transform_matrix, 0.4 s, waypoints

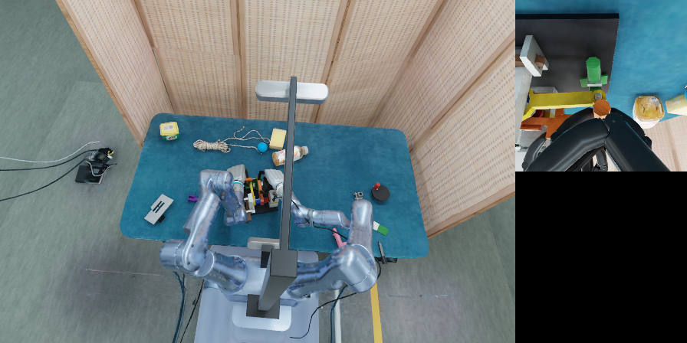R 414 46 104, -18 81 -56, 97 24 4, 49, tips -35 94 119, -52 132 136, -52 87 95, -55 85 65, -70 83 53. L 448 104 81, 21 -67 -71, 96 27 3, 16, tips 19 102 111, 43 112 135, 38 76 82, 48 74 63, 62 70 51. Camera -155 32 1297, 47 2 -88, 8 -100 2
right matrix: -0.171 0.970 -0.176 0.414 0.537 0.241 0.808 0.046 0.826 0.044 -0.562 0.104; gripper: 0.049; thumb: -0.035 0.094 0.119; index: -0.052 0.132 0.136; middle: -0.052 0.087 0.095; ring: -0.055 0.085 0.065; little: -0.070 0.083 0.053
left matrix: -0.175 0.962 0.210 0.448 0.688 0.272 -0.672 0.104 -0.704 0.027 -0.710 0.081; gripper: 0.016; thumb: 0.019 0.102 0.111; index: 0.043 0.112 0.135; middle: 0.038 0.076 0.082; ring: 0.048 0.074 0.063; little: 0.062 0.070 0.051

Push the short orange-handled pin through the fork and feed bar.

right matrix: -0.169 0.970 -0.177 0.414 0.537 0.241 0.808 0.046 0.826 0.041 -0.562 0.104; gripper: 0.001
left matrix: -0.171 0.962 0.211 0.449 0.687 0.270 -0.675 0.098 -0.706 0.030 -0.707 0.082; gripper: 0.000; index: 0.043 0.111 0.135
